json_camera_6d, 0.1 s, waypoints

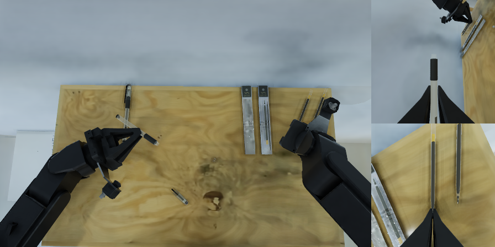R 266 25 824, 2 -19 98, 89 44 7, 1. L -104 22 729, 90 -44 -3, 22 38 90, 10. Camera 826, -1 -23 -97
{"right": {"position": [0.266, 0.025, 0.824], "rotation": [0.448, -0.877, -0.176, 0.894, 0.442, 0.072], "gripper": 0.001}, "left": {"position": [-0.104, 0.022, 0.729], "rotation": [0.383, 0.816, -0.433, 0.216, 0.376, 0.901], "gripper": 0.010}}

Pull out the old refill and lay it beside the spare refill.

{"right": {"position": [0.267, 0.026, 0.826], "rotation": [0.444, -0.877, -0.184, 0.896, 0.438, 0.074], "gripper": 0.000}, "left": {"position": [-0.105, 0.021, 0.726], "rotation": [0.377, 0.822, -0.427, 0.226, 0.366, 0.903], "gripper": 0.000}}
